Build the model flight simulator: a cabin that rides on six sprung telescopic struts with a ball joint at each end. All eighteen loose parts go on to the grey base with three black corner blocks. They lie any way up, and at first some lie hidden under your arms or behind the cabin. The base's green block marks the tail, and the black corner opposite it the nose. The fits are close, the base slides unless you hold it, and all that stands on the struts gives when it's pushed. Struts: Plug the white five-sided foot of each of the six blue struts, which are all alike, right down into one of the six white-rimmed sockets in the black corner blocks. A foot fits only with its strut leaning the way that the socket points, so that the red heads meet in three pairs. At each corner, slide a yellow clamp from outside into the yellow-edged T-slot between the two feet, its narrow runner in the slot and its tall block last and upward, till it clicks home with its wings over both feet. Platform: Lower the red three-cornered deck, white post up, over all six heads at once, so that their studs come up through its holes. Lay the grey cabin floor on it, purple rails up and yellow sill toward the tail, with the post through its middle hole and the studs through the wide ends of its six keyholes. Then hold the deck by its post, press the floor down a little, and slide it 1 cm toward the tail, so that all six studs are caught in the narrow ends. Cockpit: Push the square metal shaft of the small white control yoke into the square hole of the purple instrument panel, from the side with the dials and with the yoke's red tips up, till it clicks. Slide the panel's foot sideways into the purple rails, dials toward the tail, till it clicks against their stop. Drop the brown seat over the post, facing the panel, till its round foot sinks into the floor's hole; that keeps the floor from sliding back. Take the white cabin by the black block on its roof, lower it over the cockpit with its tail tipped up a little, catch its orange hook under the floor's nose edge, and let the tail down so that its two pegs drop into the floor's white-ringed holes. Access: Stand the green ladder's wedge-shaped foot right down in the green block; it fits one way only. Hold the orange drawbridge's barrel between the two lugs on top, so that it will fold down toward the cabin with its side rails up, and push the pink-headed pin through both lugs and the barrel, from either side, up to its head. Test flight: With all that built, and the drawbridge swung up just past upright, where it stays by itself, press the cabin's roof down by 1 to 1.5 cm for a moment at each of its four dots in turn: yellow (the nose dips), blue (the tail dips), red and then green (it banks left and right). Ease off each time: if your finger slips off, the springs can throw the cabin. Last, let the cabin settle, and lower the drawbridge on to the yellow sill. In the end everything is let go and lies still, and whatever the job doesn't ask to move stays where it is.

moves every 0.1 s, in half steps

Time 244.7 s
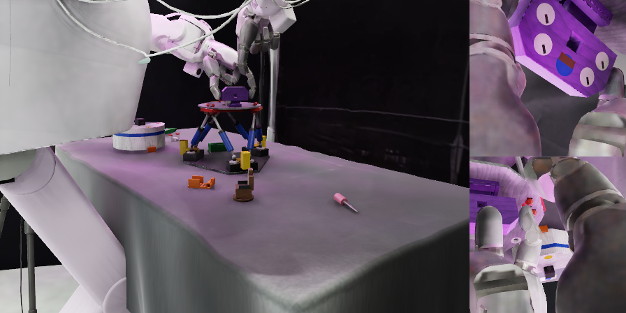C512 R510498495493600504484502401028e512445389 L503514517512592462596499529073e399464572

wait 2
L497498517500496500500e489504503
L486496564500488504500e459510506
L468496613499480509500e430516508
L453496639500474512500e417514507
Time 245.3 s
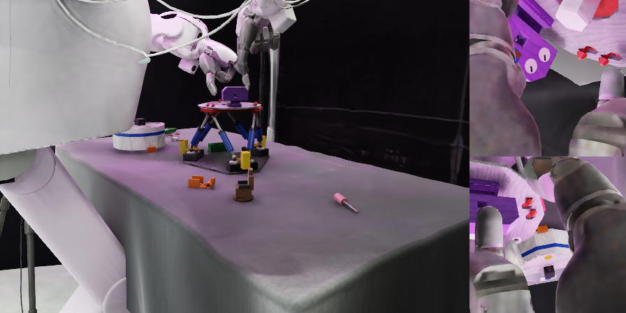C512 R510498495493600504484502401028e512445389 L498513535513592463592504540073e390466573

L444498630500476512500e422508503
L457500584500484507500e449502500
L482502534502494504500e481500500
L497502505
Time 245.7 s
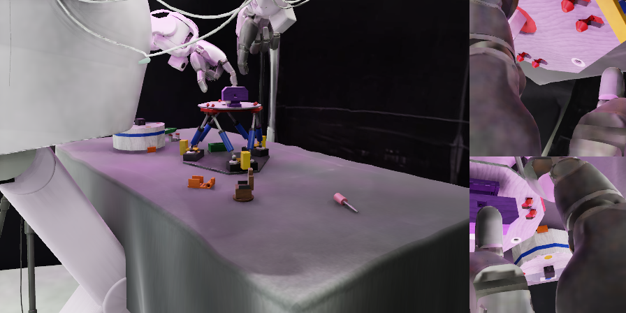C512 R510498495493600504484502401028e512445389 L491513549511593464587508548073e380467574

hold
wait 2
L498508515498496499500e494504499
L493530556498486496500e480514495
L476560607500476496500e461524491
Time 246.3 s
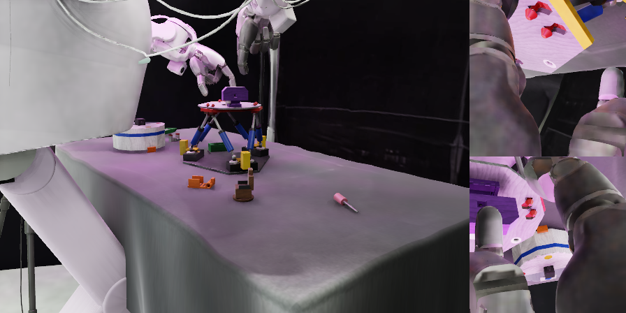C512 R510498495493600504484502401028e512445389 L491515555515592464585507552073e378468573

L450586644502470497500e446528485
L415606668507466500500e437526481
L378614674513468505500e433518479
L354608660517474510500e438508480
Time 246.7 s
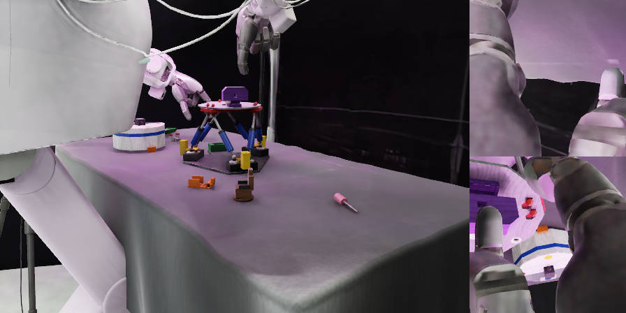C512 R510498495493600504484502401028e512445389 L469539595523595477568502573073e364473569

L352590633518480513500e446500482
L373566597516488512500e460496486
L419536554511494509500e475496492
L468512518e490498497
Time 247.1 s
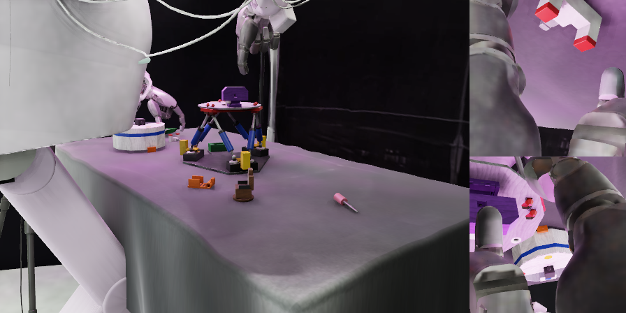C512 R510498495493600504484502401028e512445389 L447551613517598488562499578073e357473566

L496500502
hold
hold
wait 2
L503506499500500500489
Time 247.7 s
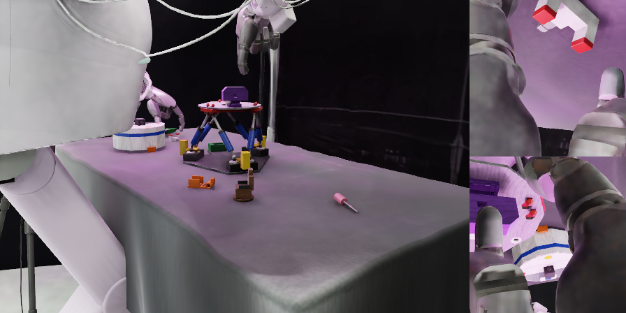C512 R510498495493600504484502401028e512445389 L447552613517598488562499578071e357473566

L505510499500500500489
L506510497
L506510497
L506510497
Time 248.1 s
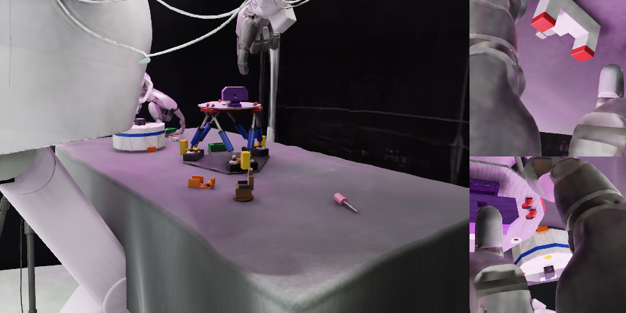C512 R510498495493600504484502401028e512445389 L448554612517598488562499578065e358475566

L504508498
L503504499
L503504499501502498494
L504506498501502498494
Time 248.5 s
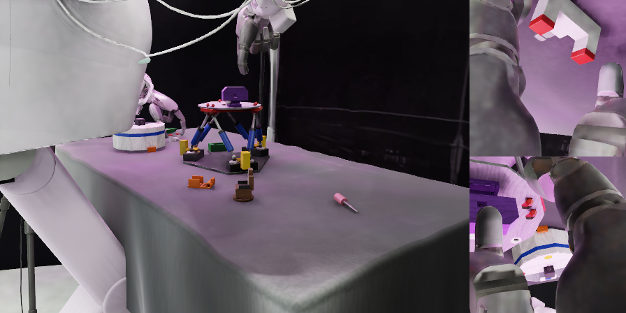C512 R510498495493600504484502401028e512445389 L449555612517598489563498578060e358476566

L502506497
L502508497
L504508498
L504506498
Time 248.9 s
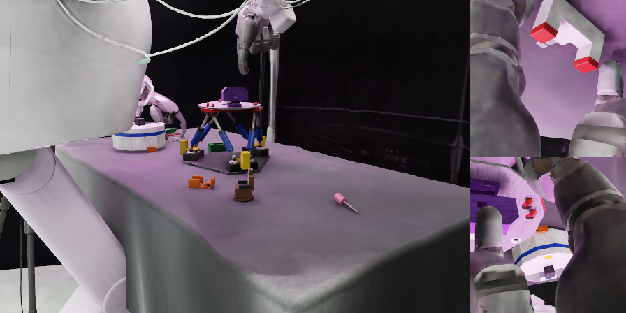C512 R510498495493600504484502401028e512445389 L449556611517598488563498578059e359477566

L504506498
L503506499
L501506498500500500490
L501506498500500500490
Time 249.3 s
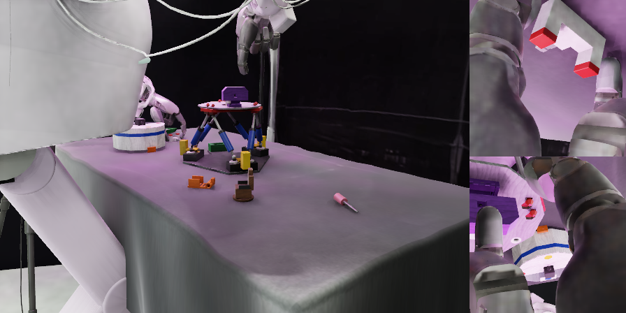C512 R510498495493600504484502401028e512445389 L449557611517598488563498578052e359477566

L501504498500500500488
L501504498500500500491
L500502500500500500460
L500502500500500500462
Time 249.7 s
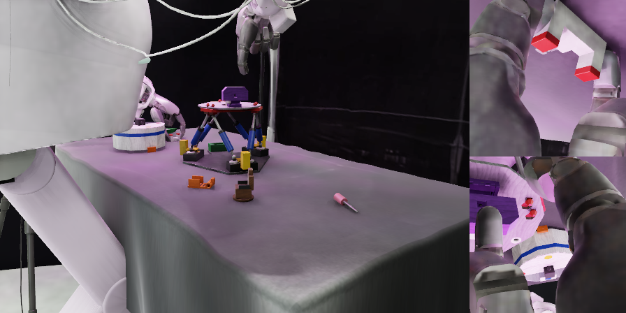C512 R510498495493600504484502401028e512445389 L450558611518598489563498578039e360478566

L500502500499500502464
L500502500499500502464
L500502500500500500464
hold
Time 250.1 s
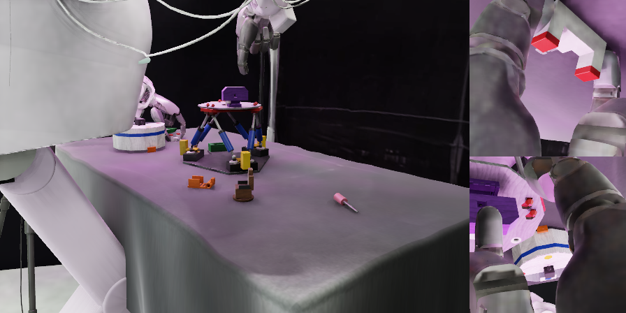C512 R510498495493600504484502401028e512445389 L450558611517598489563498578039e360478566

hold
hold
L522490487498502499490e506502501
L580460454494508494490e525508505
L647414413494518490490e550512509
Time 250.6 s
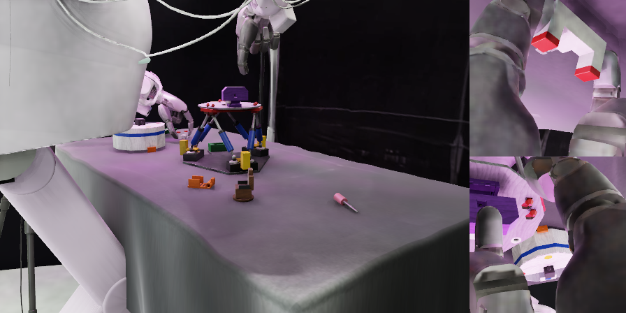C512 R510498495493600504484502401028e512445389 L462552604519597485566499575039e364479566

L682370377498528487490e571510514
L680338356503534488490e584504515
L653322351512536488490e588494512
L615330361518534490490e582484511
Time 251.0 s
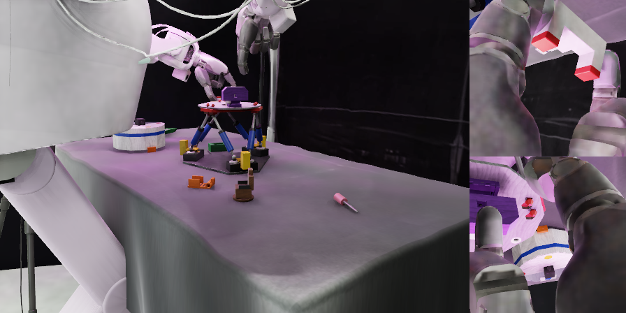C512 R510498495493600504484502401028e512445389 L497517573522596485583490555039e381479569

L573362388517526491490e568480507
L538414432512516495490e540486503
L513468475504506498490e515494502
L502494497
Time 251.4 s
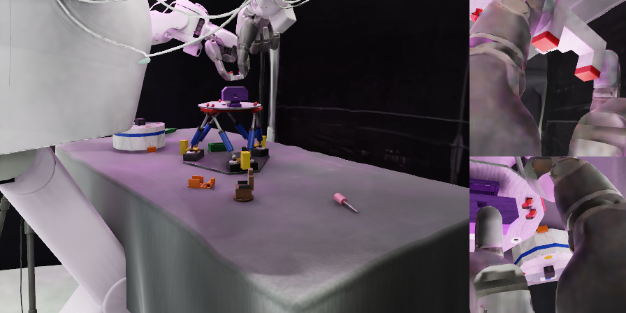C512 R510498495493600504484502401028e512445389 L504503560524597489587484546039e389477570

hold
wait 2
L499520430496510507490e516508496
L483558304491530523490e542522483
L469560289492534525490e546524481
